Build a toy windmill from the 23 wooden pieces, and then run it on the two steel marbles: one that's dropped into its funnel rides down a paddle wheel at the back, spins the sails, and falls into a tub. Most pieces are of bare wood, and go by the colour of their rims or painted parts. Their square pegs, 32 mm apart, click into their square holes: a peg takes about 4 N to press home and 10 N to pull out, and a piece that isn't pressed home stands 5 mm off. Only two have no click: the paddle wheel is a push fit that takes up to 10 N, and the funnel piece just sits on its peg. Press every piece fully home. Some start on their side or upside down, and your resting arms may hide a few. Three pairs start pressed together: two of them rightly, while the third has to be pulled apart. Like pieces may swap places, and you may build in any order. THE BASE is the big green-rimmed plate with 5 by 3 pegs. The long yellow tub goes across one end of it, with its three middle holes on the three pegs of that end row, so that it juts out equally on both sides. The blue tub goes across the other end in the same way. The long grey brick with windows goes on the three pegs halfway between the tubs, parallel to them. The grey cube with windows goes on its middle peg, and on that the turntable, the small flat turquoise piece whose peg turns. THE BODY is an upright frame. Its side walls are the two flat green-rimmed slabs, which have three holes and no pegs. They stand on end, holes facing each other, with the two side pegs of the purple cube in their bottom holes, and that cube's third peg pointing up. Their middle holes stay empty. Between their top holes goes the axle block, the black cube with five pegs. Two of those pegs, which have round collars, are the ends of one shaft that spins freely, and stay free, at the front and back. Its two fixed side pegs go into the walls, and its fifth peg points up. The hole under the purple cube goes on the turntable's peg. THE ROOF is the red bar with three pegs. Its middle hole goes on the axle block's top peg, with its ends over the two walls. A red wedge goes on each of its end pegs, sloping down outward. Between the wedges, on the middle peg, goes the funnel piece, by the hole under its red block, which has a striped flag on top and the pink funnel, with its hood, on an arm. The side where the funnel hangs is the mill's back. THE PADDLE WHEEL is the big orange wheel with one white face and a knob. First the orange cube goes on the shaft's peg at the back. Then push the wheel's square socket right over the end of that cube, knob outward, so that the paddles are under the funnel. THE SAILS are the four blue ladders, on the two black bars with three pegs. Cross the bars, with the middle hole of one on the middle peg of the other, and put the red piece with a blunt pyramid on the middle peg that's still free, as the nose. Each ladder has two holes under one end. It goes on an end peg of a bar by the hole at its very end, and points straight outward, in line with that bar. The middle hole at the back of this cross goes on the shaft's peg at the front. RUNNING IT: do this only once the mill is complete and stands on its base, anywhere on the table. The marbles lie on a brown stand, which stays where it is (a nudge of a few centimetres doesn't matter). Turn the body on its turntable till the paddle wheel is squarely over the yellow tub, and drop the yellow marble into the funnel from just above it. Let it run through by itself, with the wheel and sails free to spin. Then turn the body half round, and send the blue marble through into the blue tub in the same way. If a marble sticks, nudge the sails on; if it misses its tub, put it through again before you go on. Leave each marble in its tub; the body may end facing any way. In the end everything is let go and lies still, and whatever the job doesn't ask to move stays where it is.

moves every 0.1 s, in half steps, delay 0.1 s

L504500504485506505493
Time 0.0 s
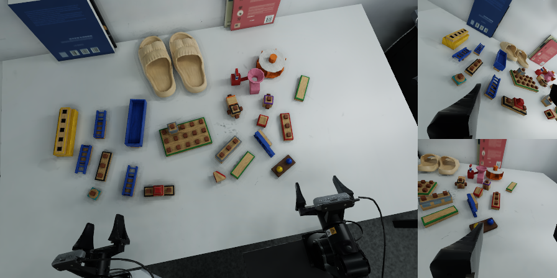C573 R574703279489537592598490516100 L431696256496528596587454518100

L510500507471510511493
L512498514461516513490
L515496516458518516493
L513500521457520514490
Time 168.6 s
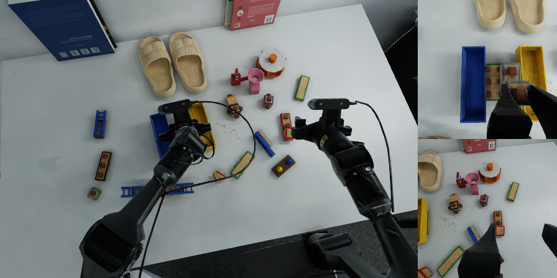C573 R568681317498573568600501501067 L482706322487586549597501524031

L486528515500496503490
L488530513
L490528510
L490530507
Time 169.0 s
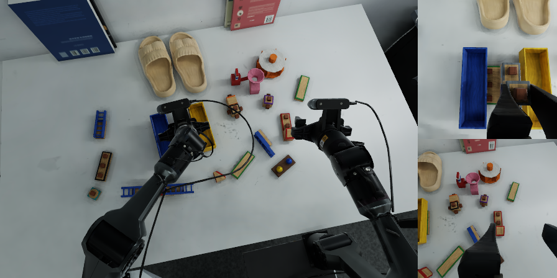C573 R568681317498573568600501501067 L481709323486586549597501526031

L490530505
L492528503
L492526503
L492522503
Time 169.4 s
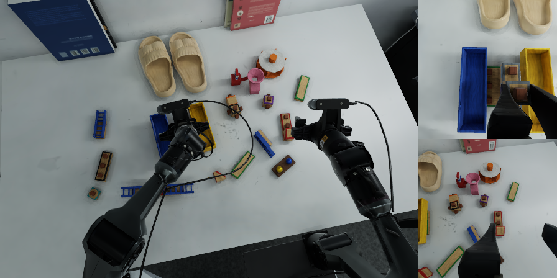C573 R568681317498573568600501501067 L481710324486586550596501526031

L492520503
L493520502
L492520500
L493516502
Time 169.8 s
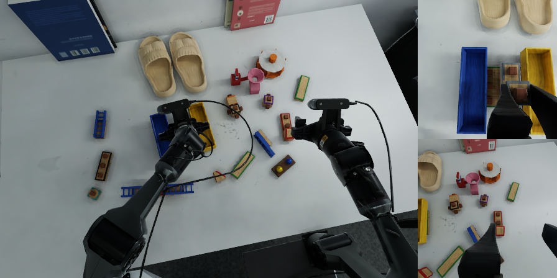C573 R568681317498573568600501501067 L480711324486586549596501526031

L494510500
L499504501
hold
hold
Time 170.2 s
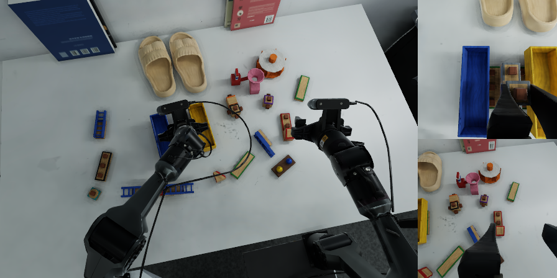C573 R568681317498573568600501501067 L479713324485586549596502526031

hold
hold
L499500499
L499502499
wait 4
L497500500
hold
hold
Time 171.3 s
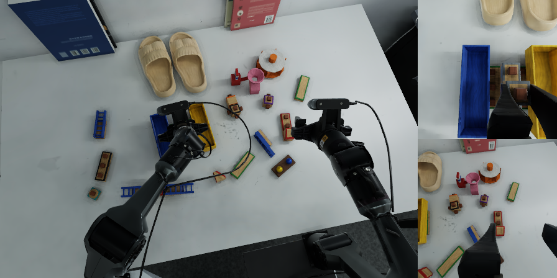C573 R568681317498573568600501501067 L479713324485586548596502526031

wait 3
L499500501
L499504501
L500506500
L500508500
L500508500
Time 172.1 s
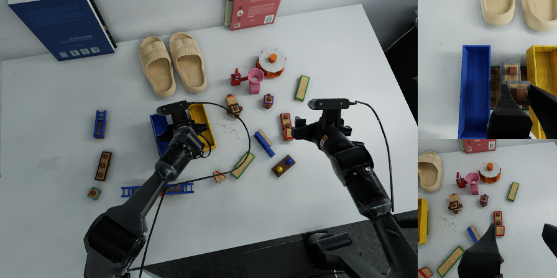C573 R568681317498573568600501501067 L479714324485586549596502526031

L500510500
L503514500
L506518500
L503534494492498503490
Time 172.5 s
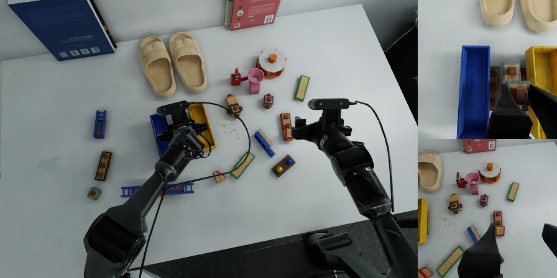C573 R568681317498573568600501501067 L479714324485586549596502526031

L500550486487496505490
L498542487487498505490
L497536489490498505490
L494554480485496505490
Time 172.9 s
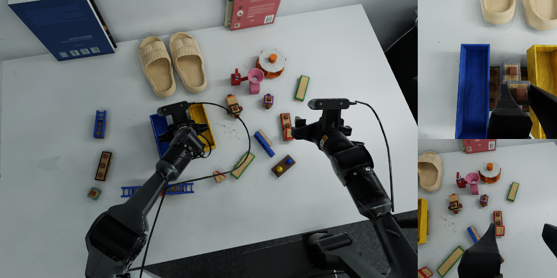C573 R568681317498573568600501501067 L479716324485586549596502527031

L491568472480496506490
L489576468478496509490
L489582465475494509490
L486588462475494509490
L486592462475494509490
L484596458472494509490
L484600455471494511490
L483604454471494511490
L483608451468494511490
L483608451468494511490
L483604451469494510490
L483602451469494510490
L484598452471494511490
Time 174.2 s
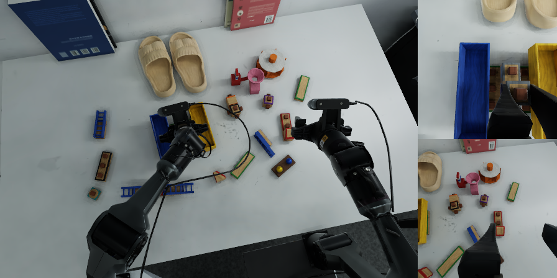C573 R568681317498573568600501501067 L479717324484586548596502527031

L486598454471494511490
L484598452471494511490
L481598453471494511490
L483600451471494511490
L484598452471494511490
L483598454471494511490
L483598454471494511490
L484598452471494511490
L484598452471494511490
L484598452471494511490
L500500500500500500490
hold
L497516494
L497516492
L500510494496500502490
L500506497497500500490
L501500499500500500490
L501496501
L503498500500500500517
L500498500500500500517
L500498500500500500511
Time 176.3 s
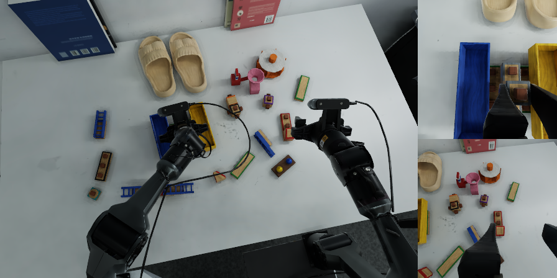C573 R568681317498573568600501501067 L479717324484586548596502527041

hold
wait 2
L507456484
L512414470
L510426471
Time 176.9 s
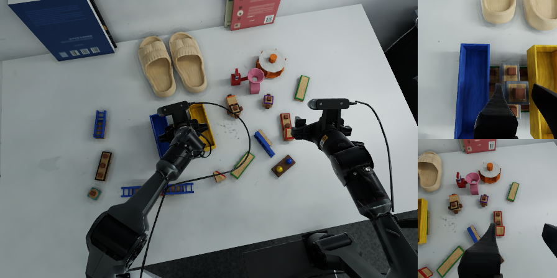C573 R568681317498573568600501501067 L479714324484586549596502527046

L511458477
L508492486
L507506490494500500500
L505506491
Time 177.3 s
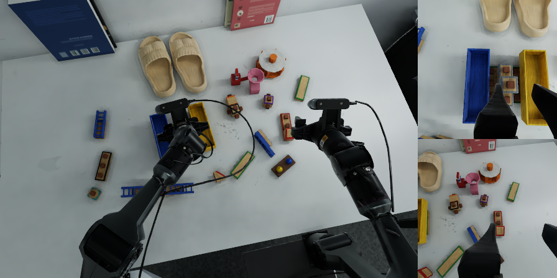C573 R568681317498573568600501501067 L480705322484585550596502528046

L505506494
L504506496
L501504499
hold
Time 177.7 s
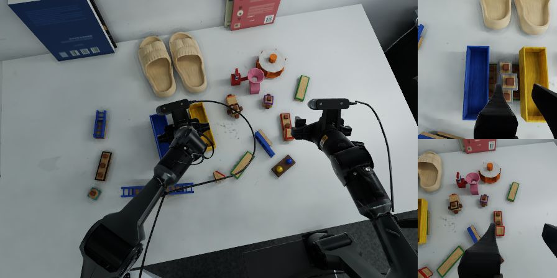C573 R568681317498573568600501501067 L480705321484586549596502528046

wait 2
L469500498501490499500
L439498495503482497500
L418496494504474496500
L434488501507478496500
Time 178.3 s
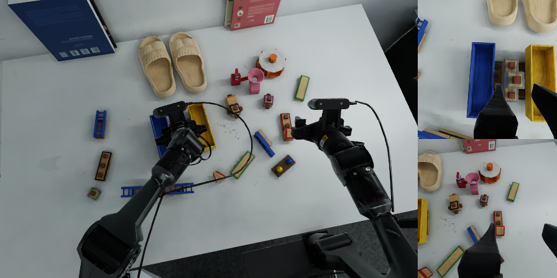C573 R568681317498573568600501501067 L476707319482587546595502532046

L433488498508480497500
L426490491510478498500
L416494485510476498500
L410496479508472497500
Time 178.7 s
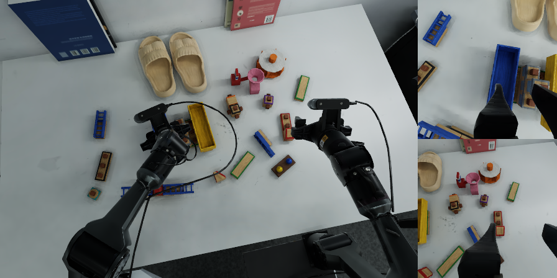C573 R568681317498573568600501501067 L465706317477586545590501544046

L410498476508472497500
L413500473508474497500
L417504469507476498505
L418506465507476498505
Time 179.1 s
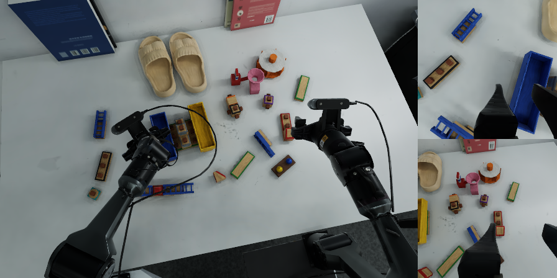C573 R568681317498573568600501501067 L451707312471586543582499557048

L421508462506476500500
L425510457506476500500
L426514453506476500500
L428514452504476498500
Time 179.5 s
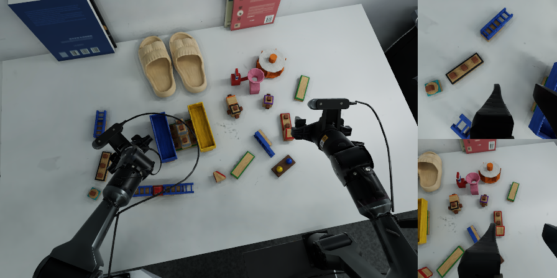C573 R568681317498573568600501501067 L438710305466586539573498568051

L430518449504478498500
L434520444503478500500
L439522443503478500500
L441522440503478500500
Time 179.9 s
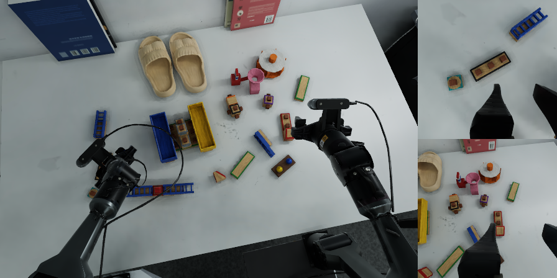C573 R568681317498573568600501501067 L427713295461586534563498578051

L444524440503480500500
L448524441501482499500
L463516460503488500500
L472512466501490501500
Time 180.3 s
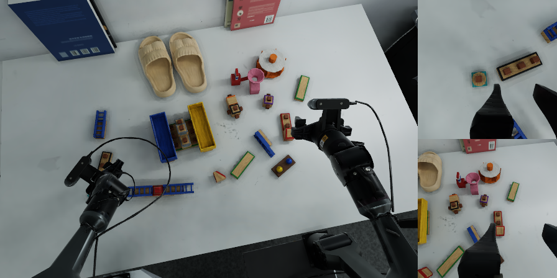C573 R568681317498573568600501501067 L419718285458586528554499584051

L476512467501490501500
L478512468500490500500
L479512472500492500500
L481508477
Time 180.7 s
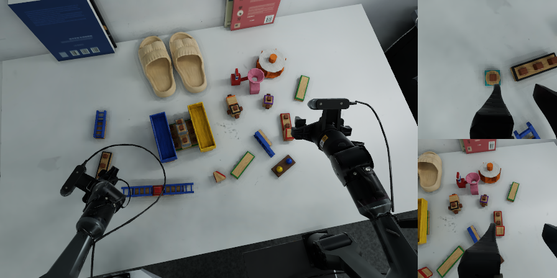C573 R568681317498573568600501501067 L416720280457587525549500587051

L485506481503496500500
L487506482503496500500
L487506485
L487506485501496501500
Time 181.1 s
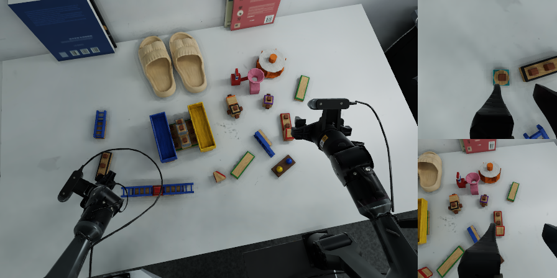C573 R568681317498573568600501501067 L414721277456587523547500588051

L487506485
L491502489
L493500493
L494500497
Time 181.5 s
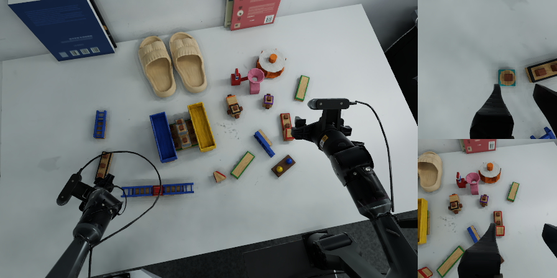C573 R568681317498573568600501501067 L413722275456587522545500589051

L494500497
L494500497
L494500497
L497500497
hold
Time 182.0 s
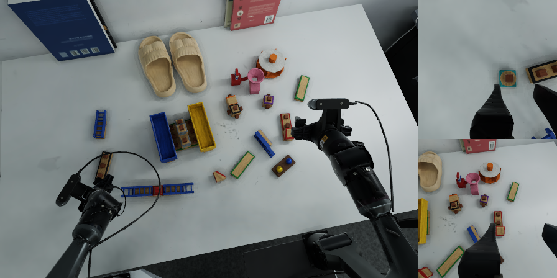C573 R568681317498573568600501501067 L412722275455587523545500589051

hold
hold
hold
L492520503500498500500
L486540506
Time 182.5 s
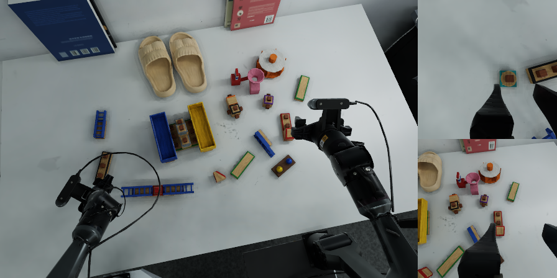C573 R568681317498573568600501501067 L412722275455586523545499589051

L485550508
L486550506
L490542505
L492536503
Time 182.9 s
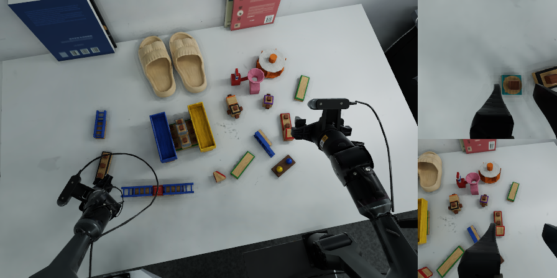C573 R568681317498573568600501501067 L410729276455586524545498589051

L493524502
L496514499
L497510497497500500466
L498508496496500499466
